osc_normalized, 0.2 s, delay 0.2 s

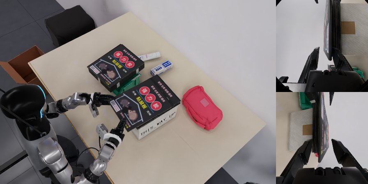R 311 -161 184, 81 54 -23, 29 -1 96, 49. L 339 -35 184, 80 -60 -1, -1 1 -100, 32. Camera 90 -581 1151, 32 45 -84, 82 -58 0

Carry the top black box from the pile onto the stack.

[0.013, -0.045, -0.004, 0.000, -0.101, 0.007, 0.19, -0.021, 0.004, -0.011, 0.000, 0.000, -0.008, 0.21]
